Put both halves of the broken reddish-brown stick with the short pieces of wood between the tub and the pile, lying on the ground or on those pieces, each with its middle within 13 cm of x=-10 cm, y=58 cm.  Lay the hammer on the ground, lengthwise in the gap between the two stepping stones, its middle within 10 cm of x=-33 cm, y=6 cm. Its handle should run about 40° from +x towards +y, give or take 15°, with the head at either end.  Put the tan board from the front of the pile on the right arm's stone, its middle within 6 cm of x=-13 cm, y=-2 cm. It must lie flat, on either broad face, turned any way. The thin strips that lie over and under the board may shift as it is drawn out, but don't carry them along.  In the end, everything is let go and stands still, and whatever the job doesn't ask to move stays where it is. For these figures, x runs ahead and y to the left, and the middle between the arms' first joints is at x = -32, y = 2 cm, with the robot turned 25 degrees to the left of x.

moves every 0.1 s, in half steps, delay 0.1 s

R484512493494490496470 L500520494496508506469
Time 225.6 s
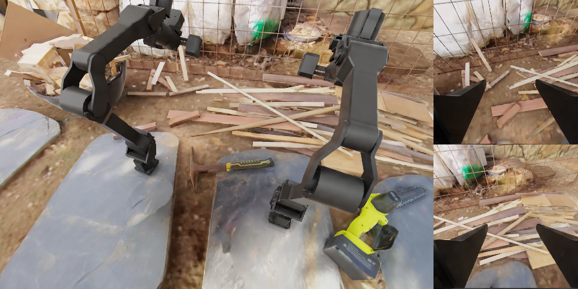C553 R587591385530563572592501462086 L472596431528566570593500462087

R470522488491482493470 L497540488489516511470
R443544475481464486484 L494576474478532522485
R422556466476452482506 L492600464473544530506
R407566462470442480500 L493618460468552534500
R406570460470440478500 L492620458467554535500
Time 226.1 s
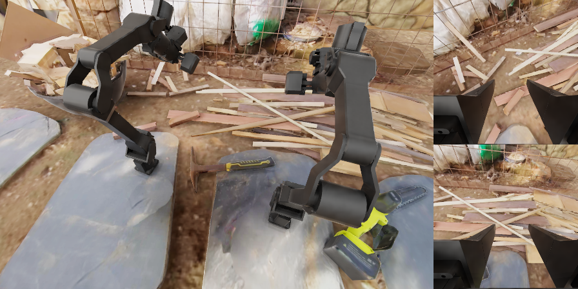C553 R575601379517571569599487489057 L470612425531580551580507440055

R404572459470438478500 L491622456467554535500
R403572457470438478500 L491624456467554537500
R405572456468440478500 L491616461468550534500
R408572457467440477500 L489610461470548533500
R408570457469440476500 L491582471477536524500
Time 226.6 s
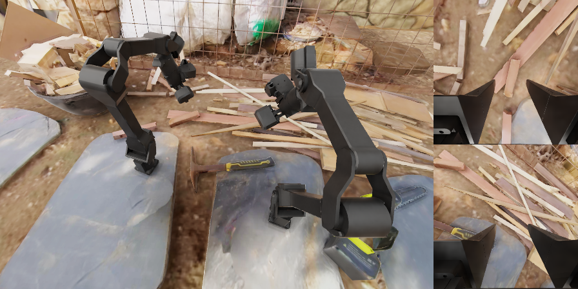C553 R550618369497586551585475546056 L468642414520597512542502409055

R407572455469440476500 L494556481485526517500
R408570457470440478500 L497524493494510507500
R408570457470440478500 L499508496
R408572457470438478500
R407572455469438476500
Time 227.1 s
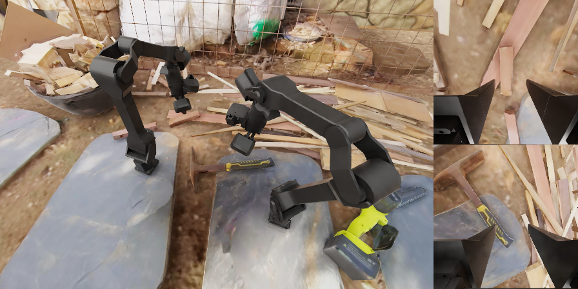C553 R529634359495597526549480585056 L467651411511599500528497404055

R411566460470442478500
R414562463473446481500
R438546473480460487500
R458530482486472491500
R481512495494488496500
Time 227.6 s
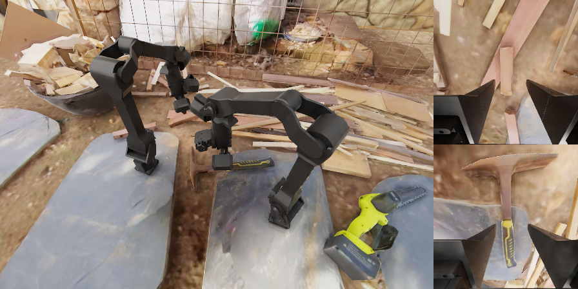C553 R508650349507600500499500600056 L467651411511599500528497404055

R493504499
hold
hold
L497516503500500500495
L495532504501502502495
R510520498501502502490 L493550505
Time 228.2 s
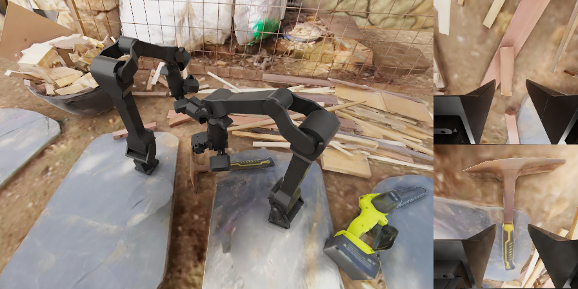C553 R506651349508600499496502600056 L467653411511599500528497404049

R519542494499502503490 L493558505
R517556495 L495552504
R510558498 L497544503
R504548499 L498532501
R502534499 L499526498
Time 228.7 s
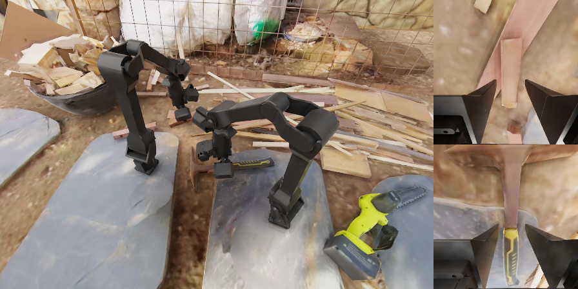C553 R509662348507600498497502600046 L466664412511599500528497404050

R500516500501500502460 L499514498500500500460
R500506500501500502460 L499506498500500500460
R500500500500500500470 L498502501500498500465
R501500502500500500480 L500502500500500500471
R499500503500500500480 L500500500500500500471
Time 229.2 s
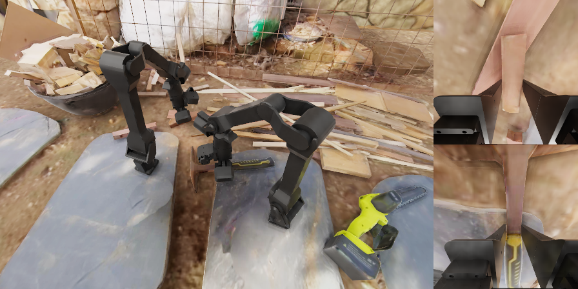C553 R510665347506600498497503600021 L466667411511599501528497404030

R499500503500500500480 L500500500500500500471
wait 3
R501484502 L500484500
R501468502 L500468500
R497444503 L500444500
R499430498 L500432500
R498438501 L501440502
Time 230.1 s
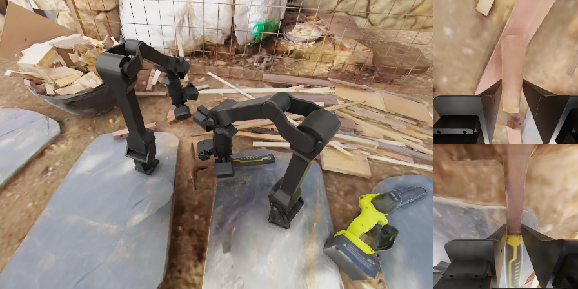C553 R510658348506600498497503600021 L466660412511599500528497404029

R500454500 L500456500
R499478498 L499478498
R497490499 L500490500
hold
hold
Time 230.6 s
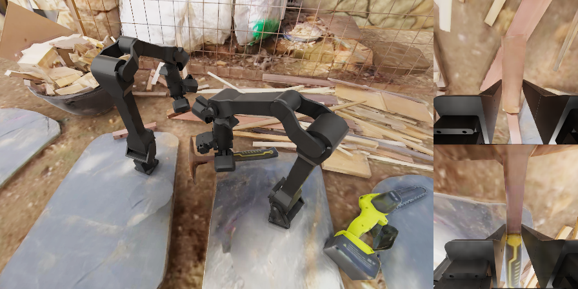C553 R509651348507600497497503600021 L466652412511599501528498404029

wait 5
R494500500503514501490 L485504510499498503490
R487500499503526501490 L470506521498496505490
R474500500503550503490 L443508540497494508490
R468500500504566505490 L425510554496494510490
R463500500504576505490 L412512561496492512490
R462500498506576504490 L411512563496492512490
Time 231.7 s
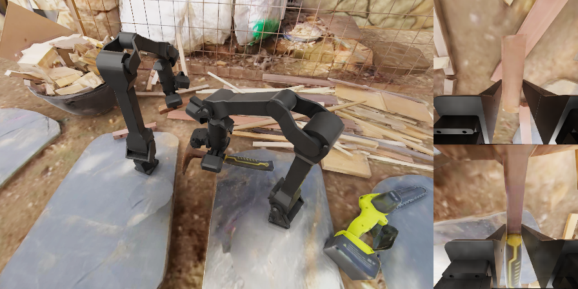C553 R504651348505600500534499594021 L454654421506600498533497406029

R464504497506576504490 L410512566494490513490
R466508496504576505490 L409512564494490513490
R469510493504576505490 L414516560496492510490
R471512492506576504490 L423520555496492510490
R473512491506576504490 L451538534497496508490
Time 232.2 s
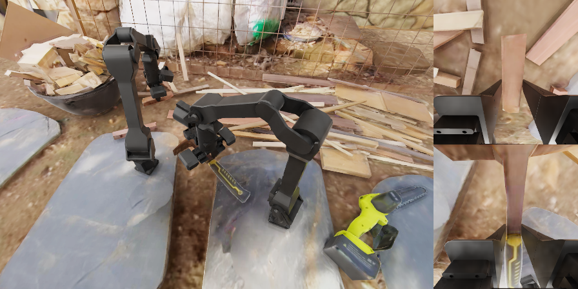C553 R497652346503600503580496559021 L434657435497600494539496408029

R476516488504576505490 L480554514
R478520487504572505490 L496550501
R480524488506570504490 L500536500
R488544492503544503490 L501526502
R496562495500522500490 L500526500
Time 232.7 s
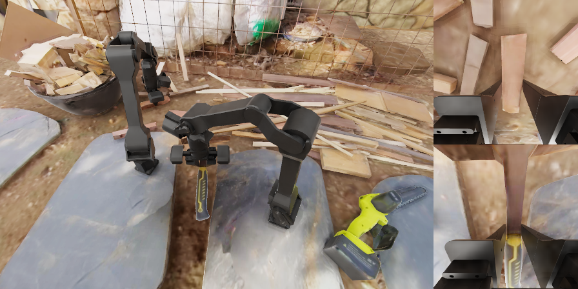C553 R491656343504600508600496499021 L428668439493599492541496409029

R500558500 L500516500500498500514
R500542500 L502506499500500500510
R500530500 L501504497500500500509
R500526500
R501516497500500500520
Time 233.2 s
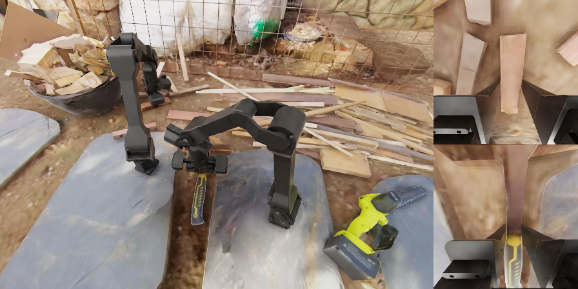C553 R490668343505600508599496489021 L428671439493600493541496409036

R502508499500500500520
R502506499500500500519
R502504499
R501504497
R503504497
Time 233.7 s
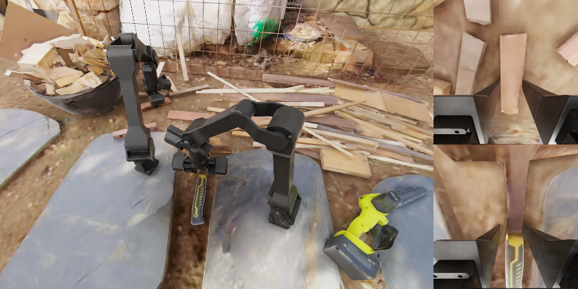C553 R490669343504600509599497489039 L428671439493600493541496409038

hold
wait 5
R500480500 L500480500
R500460500 L498460501
R506430504 L498438484499500498518
R512410508503504501500 L498426462499500498518
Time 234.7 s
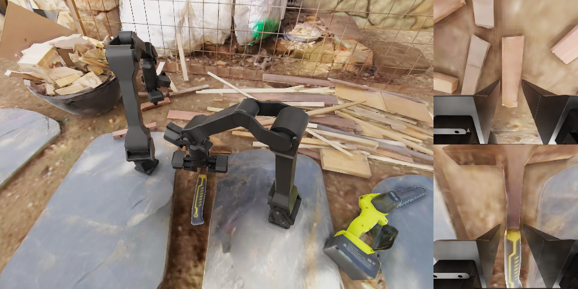C553 R490664343504600508599497489039 L427666438493600493541496409043

R547416526505520507500 L495444422501498497508
R581434541507532512500 L493468391500498496500
R610454555509542518500 L493484376500498496500
R619462556509544518500 L494482377502500495500
R626470551512548519500 L492484383
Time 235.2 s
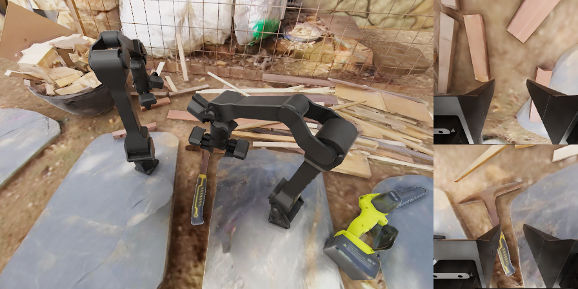C553 R507648352498599513594506466039 L426654416496600494542496410055

R628472546516550517500 L492486387500498496500
R633476535517552517500 L495490416
R633478531519554516500 L499494442501500497500
R636484521522556513500 L500496474
R638488516523556510500 L501500491
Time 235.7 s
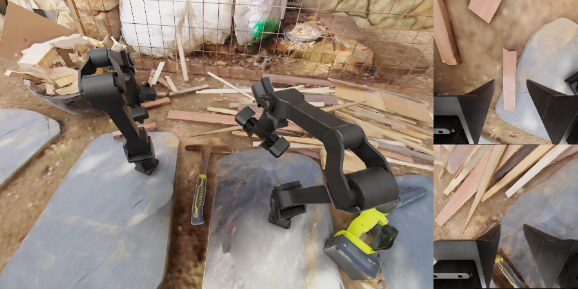C553 R540642361493595530567526431039 L425651395499600495543496410055

R641492508525556507500
R641496502525556507500
R642502493525554503500
R639506486524552501500
R639510477525552497516
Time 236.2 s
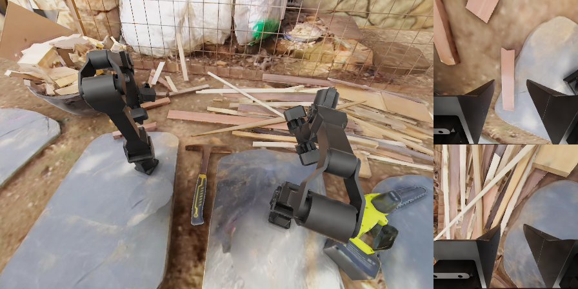C553 R574641361508587549526546415039 L425651394499600495542496409055

R636514469524550495516
R633518460521548494507
R632520452519546493500
R620520450517542493500
R608518453516536491500
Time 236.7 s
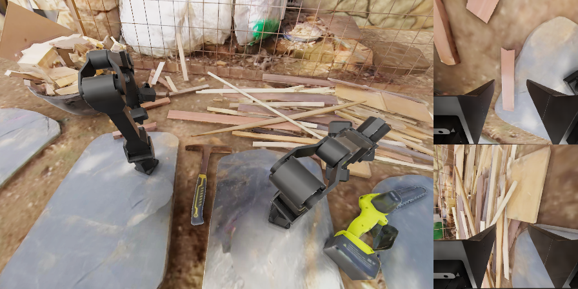C553 R604645353532577556495560420055 L425651394499600495542496409055

R577512465510526494500
R553508477507518495500
R524504490504508499500
R509500496
hold
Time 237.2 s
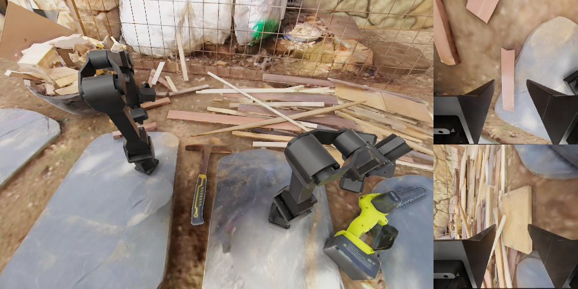C553 R622648346547570554483567428055 L425651394499600495542496409055

hold
hold
R500514504501496504500 L500512500491498495495
R500528506505494507500 L500526500481496490495
R501542508504496505500 L501538502476496488500
R502550506 L501548502475496486500
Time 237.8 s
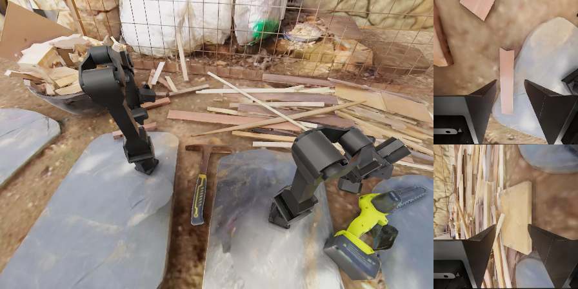C553 R621652347544570556482568429055 L425654394504599487543487411049

R500552504504500500500 L500546500484496491500
R501546504 L498542501495498498500
R502538506 L501532502
R504532509 L500524500
R503524514 L498512501500500500460
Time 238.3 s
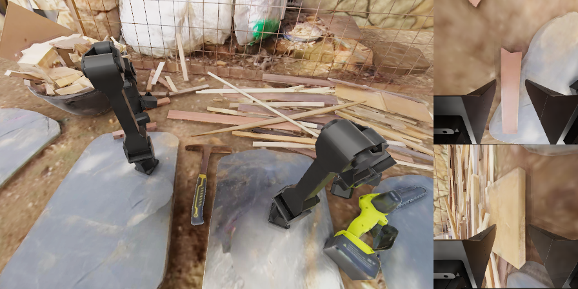C553 R621663348543569558482570430055 L425663395509597479544477413051

R502516516 L500504500500500500460
R504506516 L500500500500500500465
R505502517 L500500500500500500473
R506498515 L500500500500500500473
R507494512 L500500500500500500473
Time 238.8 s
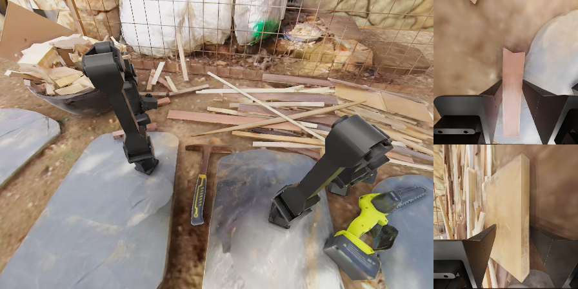C553 R622667352543569558482569430055 L425665395509597479544477413028

R502488506504500499495
R503480501506500498495
R502472499506500498490
R502468499506500498500
R502466499506500498490
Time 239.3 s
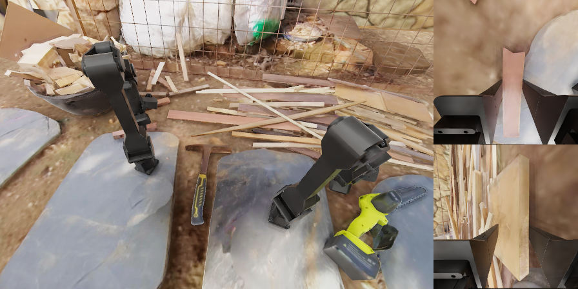C553 R622663352544567560483571432043 L425665395509597479544477413028

R501468504506500498500
R503474503506500498490
R503478503
R503486501504500499466
R501494502502500499473
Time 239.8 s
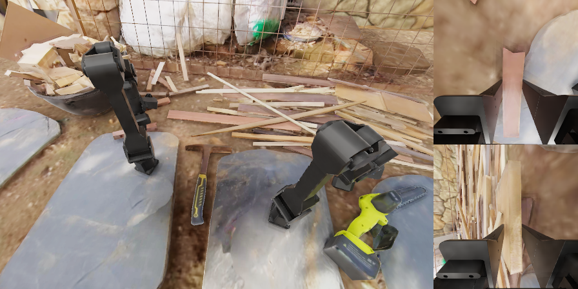C553 R623657353544565562483574435025 L425665395509597479544477413028

R501498502502500499479
R502500499500500500480
R502500499500500500480
R502498499500500500480
hold
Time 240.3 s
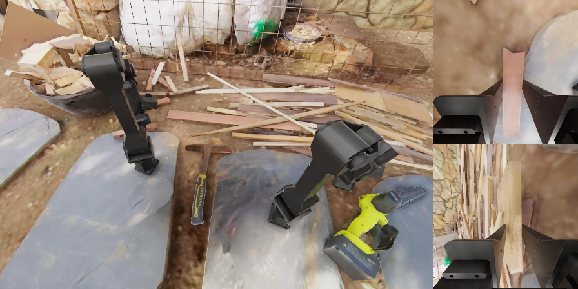C553 R623657353544564563483575436021 L425665395509597479544477413028

hold
R499484496 L500484500
R499468492 L500468500
R496452478494500500490 L500446500
R493442466489500500483 L498432501
